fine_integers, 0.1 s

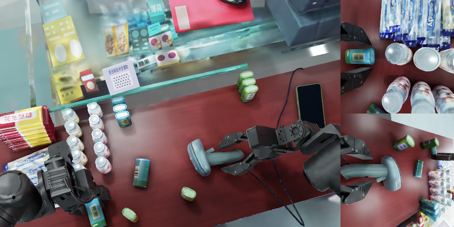R 358 -133 36, 7 64 -77, 99 -11 0, 56. L 320 252 17, -21 -3 -98, 12 -99 0, 56. Camera 161 73 1014, 35 -9 -93, -24 -97 0
35844,-13347,3623,-19278,-17332,-7007,5568,31952,25200,1714,31026,1921,-3289,5566

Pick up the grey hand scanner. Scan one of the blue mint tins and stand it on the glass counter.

35822,-13220,3516,-19267,-17316,-7004,1202,32075,25353,1733,31043,1920,-3270,1291
